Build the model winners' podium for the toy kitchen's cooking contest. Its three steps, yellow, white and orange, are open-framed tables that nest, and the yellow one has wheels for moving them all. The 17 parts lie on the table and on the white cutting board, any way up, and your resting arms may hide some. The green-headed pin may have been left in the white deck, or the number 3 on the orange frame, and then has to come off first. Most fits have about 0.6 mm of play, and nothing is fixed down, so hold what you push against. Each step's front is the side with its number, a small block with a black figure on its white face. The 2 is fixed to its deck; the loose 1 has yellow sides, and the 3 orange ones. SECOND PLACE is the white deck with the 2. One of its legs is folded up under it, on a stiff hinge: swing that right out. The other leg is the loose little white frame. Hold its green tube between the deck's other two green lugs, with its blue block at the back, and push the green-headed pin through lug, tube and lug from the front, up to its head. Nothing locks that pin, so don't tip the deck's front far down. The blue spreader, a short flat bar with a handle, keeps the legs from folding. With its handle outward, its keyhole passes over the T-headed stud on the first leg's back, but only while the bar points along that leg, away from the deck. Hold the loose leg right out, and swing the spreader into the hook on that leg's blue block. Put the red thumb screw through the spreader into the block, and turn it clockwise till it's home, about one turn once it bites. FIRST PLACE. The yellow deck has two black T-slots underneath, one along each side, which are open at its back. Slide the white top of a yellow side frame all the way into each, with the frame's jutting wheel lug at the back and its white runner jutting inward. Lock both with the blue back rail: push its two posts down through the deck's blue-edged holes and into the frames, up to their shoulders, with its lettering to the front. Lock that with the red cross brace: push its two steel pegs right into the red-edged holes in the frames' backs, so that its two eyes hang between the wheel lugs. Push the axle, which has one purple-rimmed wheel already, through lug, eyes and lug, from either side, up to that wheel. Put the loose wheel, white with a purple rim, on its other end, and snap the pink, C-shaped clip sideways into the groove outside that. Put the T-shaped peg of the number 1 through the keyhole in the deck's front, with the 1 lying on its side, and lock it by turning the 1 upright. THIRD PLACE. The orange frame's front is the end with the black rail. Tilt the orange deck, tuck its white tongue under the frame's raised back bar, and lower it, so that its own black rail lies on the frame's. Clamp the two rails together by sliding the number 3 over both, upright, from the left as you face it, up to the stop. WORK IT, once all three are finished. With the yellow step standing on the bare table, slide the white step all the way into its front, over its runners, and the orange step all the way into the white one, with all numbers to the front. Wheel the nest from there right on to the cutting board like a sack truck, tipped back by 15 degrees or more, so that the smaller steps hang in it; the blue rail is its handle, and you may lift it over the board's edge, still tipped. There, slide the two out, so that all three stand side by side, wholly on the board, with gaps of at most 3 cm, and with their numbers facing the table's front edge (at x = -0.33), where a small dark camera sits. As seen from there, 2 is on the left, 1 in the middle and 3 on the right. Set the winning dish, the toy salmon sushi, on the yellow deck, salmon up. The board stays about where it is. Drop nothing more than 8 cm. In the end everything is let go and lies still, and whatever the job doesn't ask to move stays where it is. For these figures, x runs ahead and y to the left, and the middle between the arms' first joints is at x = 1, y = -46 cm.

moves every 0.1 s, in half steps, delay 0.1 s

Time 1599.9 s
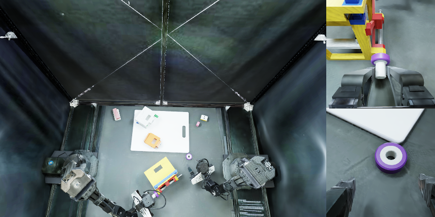C565 R547802310456551574586501551058 L494806264562565544442501582019

R508500512 L504500495
R510500513 L503500497
R510500510 L503500497
R508500509 L504500495
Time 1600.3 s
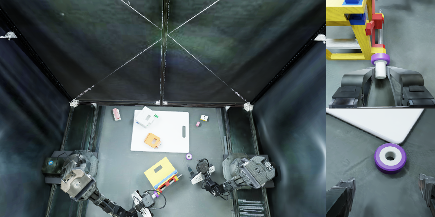C565 R547801310456551574586501551058 L494806264562565544442501581019

R509506518 L503502497
R510512526503504497500
R498518534 L503502497
R489522540503504500500 L503502497
R486522540
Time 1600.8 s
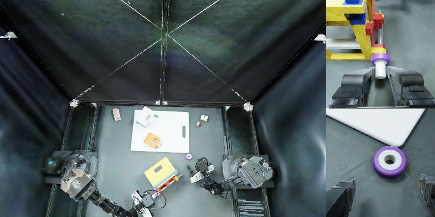C565 R546803313457550575586500550058 L494805263563565544442501581019

R485520537
R490516531
R494514526
R498510519
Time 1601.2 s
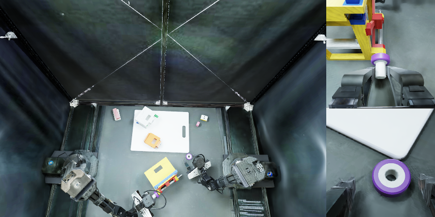C565 R544806318457550575587500550058 L494806263563565544442501581019

R500506516
R501504511500504500460
R502502510500504500460
R507502508500504500460
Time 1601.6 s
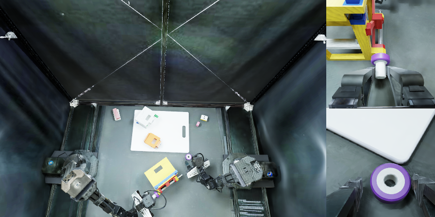C565 R543807319456550575587500550041 L494806263563564544442501582019

R508500509501504498464
R507502508501502498464
R507502508500502500464
R508500509
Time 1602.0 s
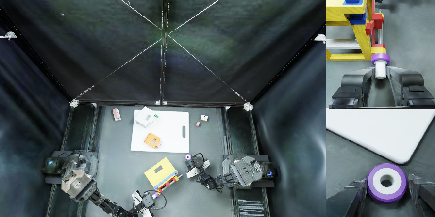C565 R542807319456550575587500550038 L495806263563564544442501582019

R507500508
R508502509
R508502509
R511500509
R514500509
R514500509
R512500510
R512498510
R511500509
R511498509
R511498509
R511500509
R512500510
R512500510
R511498509
R511500509
R512500510
R511500509
R512500510
R522490518504504495490
R532482524505508494490
R527464524503512497490
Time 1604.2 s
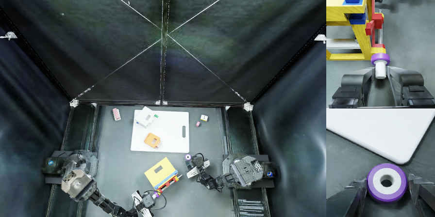C565 R543806319457550575587500550038 L495806263563565544442501582019

R520450524500516500490
R534442531494532501490
R555440540491548498490
R578446537482564493490
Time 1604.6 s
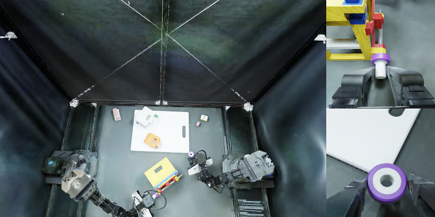C565 R547798323466552579592499540038 L495806263563565544442501582019

R594452530474574491490
R598462502460574489490
R598468481452570487490
R582470450440560488490
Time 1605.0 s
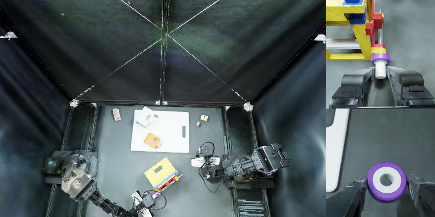C565 R561791327497564577600496506038 L495806263563565544442501582019

R571470429434552490490
R549476408427542498490
R530482396423534502490
R503510392422530507490
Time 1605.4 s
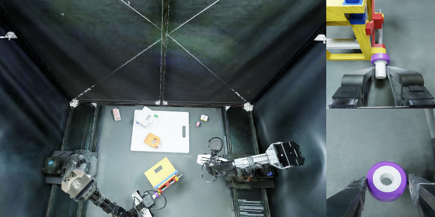C565 R574787314522589539597486478038 L495806263563565544442501582019

R486534391424530511490
R451550401430536523490
R432556412433544528490
R414554441444554534490
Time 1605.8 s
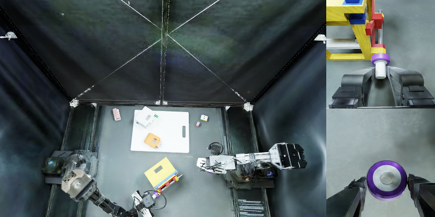C565 R571791297517598498594483471038 L495806263563565544442501582019

R405548464453560536490
R403542502467568535490
R406540527475574534490
R420538541484566526490
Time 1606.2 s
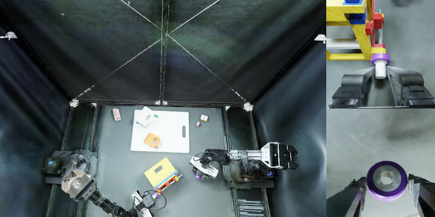C565 R553799290485593467581493442038 L495806263563565544442501582019

R437536546492558519490
R452526531496538512490
R463518514498522509490
R480514502497510503490
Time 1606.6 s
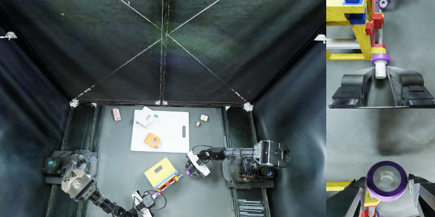C565 R542803296465588470563499422038 L495806263563565544442501582019

R487512500
R494508498
R496504499
hold
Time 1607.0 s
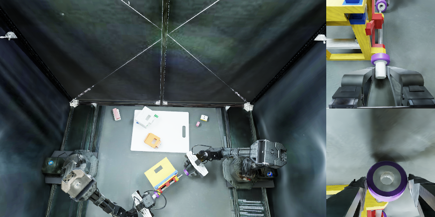C565 R540805296462588470560498420038 L495806263563565544442501582019

R499502502
hold
hold
hold
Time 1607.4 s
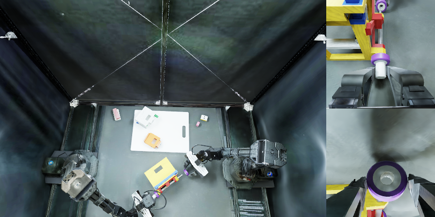C565 R540805296462588470560499420038 L495806263563565544442501582019

hold
hold
hold
hold
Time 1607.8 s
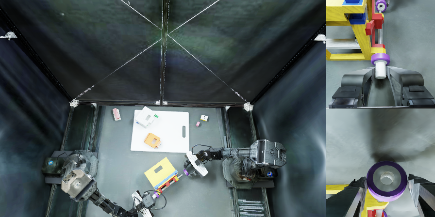C565 R539805296462588470560499420038 L495806263563565544442501582019

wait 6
R496500499
R490500497
R483500496502500501490
R478500492
R481498492
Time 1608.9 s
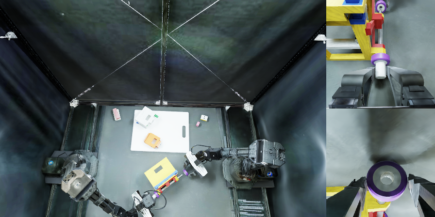C565 R539806296462588471559499420038 L495806263563565544442501582019

R484500495
R488498496
R490498497
R497500497
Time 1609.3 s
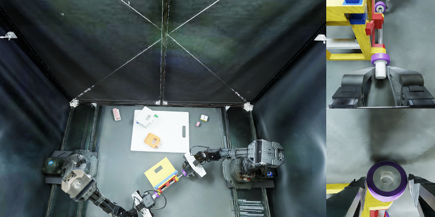C565 R537806295462588471560499420038 L495806263563565544442501582019

R501500498
hold
hold
hold
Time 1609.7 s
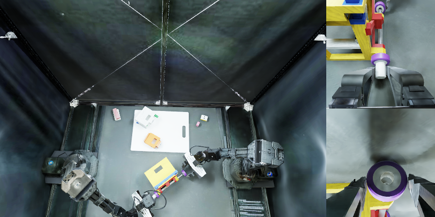C565 R537806295462588471559499419038 L495806263563565544442501582019

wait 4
R494500495
R489498491
R486498489
R482498488
R480498489
R478498490
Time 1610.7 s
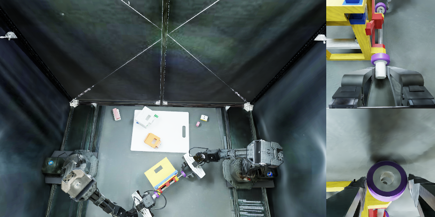C565 R535806294462588471559499420038 L495806263563565544442501582019

R479498488
R479498488
R479498488
R485500490
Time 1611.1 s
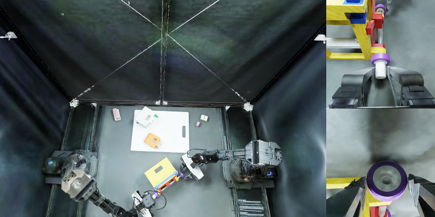C565 R533806292462588471559499419038 L494806263563565544442501582019

R487498494
R491498495
R494498498
R497498500
